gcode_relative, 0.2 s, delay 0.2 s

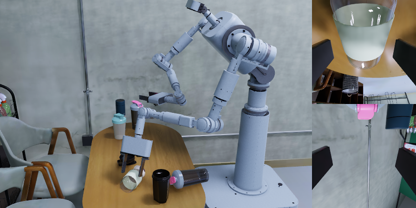R 420 -360 265, 68 -73 -8, 73 68 2, 88. L 547 302 86, 21 36 -91, -87 50 -1, 88. Camera 590 1770 985, -10 -93 -34, -99 11 0

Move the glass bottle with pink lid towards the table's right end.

T2 G91 G1 X-1.1 Y-0.6 Z-8.6 A-0.1 B0.1 C0.1 S87.7
